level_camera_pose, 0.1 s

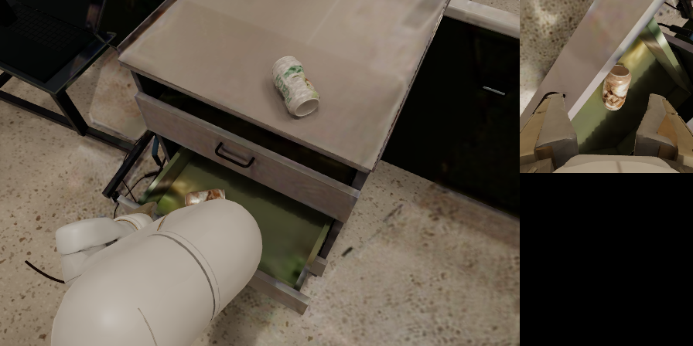R -248 847 344, 20 82 53, -23 -49 84, 87. Camera 1330, 0 86 50, 100 0 0
R438712336520582553477451584087

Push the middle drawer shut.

R437713334520581555475450583088
